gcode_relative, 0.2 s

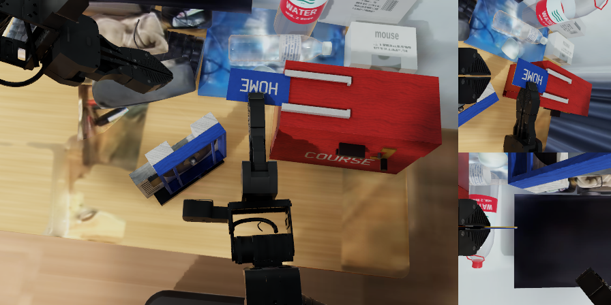R 477 37 201, 99 12 0, 0 0 100, 3. L 464 190 273, 18 -68 -71, -97 -26 0, 2. Camera 155 49 835, 33 4 -94, 11 -99 0

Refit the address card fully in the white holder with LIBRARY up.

T1 G91 G1 X-2.7 Y13.7 Z4.7 A1.2 B4.1 C2.4 S0.0
T2 G91 G1 X0.0 Y0.0 Z0.0 A0.0 B0.0 C0.0 S1.5
